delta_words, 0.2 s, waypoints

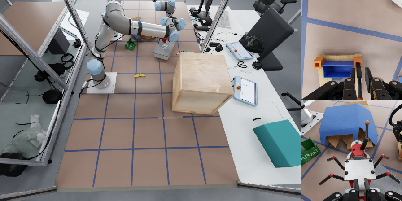R 133 791 1197, -38 70 61, 88 6 48, 11. L 205 910 1432, -2 100 4, -97 -1 -23, 20. Camera 993, 2 87 49, 100 -2 0

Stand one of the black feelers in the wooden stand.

R close 11 L up 22 near 1 tipaway 0 close 1
